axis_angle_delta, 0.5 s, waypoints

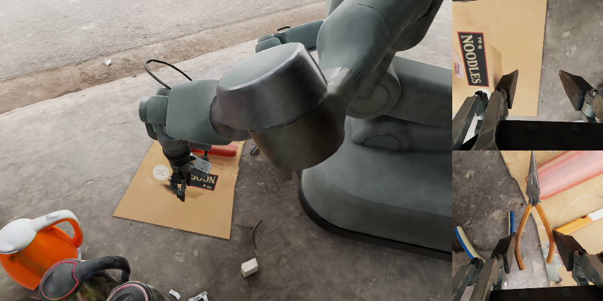R 272 -87 114, 13 35 -93, 94 -33 0, 50. L 380 342 198, -1 0 -100, -6 100 0, 56. Camera 149 762 869, 17 -66 -73, -97 -24 -1

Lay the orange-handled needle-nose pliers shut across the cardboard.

right position: 2.8 -7.6 0.0; rotation: 0.00 0.00 -1.00 23.1; gripper: 0.8
left position: 0.0 0.0 0.0; gripper: 5.7
